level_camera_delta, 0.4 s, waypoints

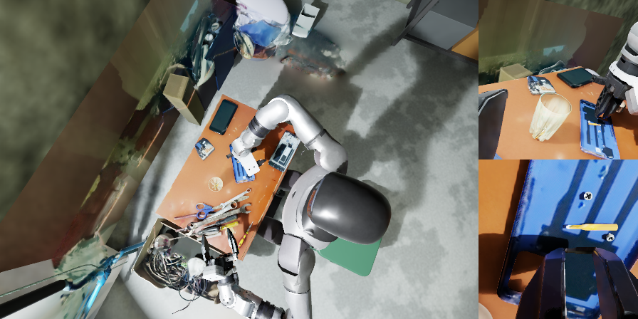R 11 903 200, 1 100 2, -87 1 -50, 14. L -68 742 -76, -25 1 97, 91 -34 24, 77. Camera 933, 0 98 21, 100 0 0

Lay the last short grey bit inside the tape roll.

R497467498498500501494 L500500500500500500501
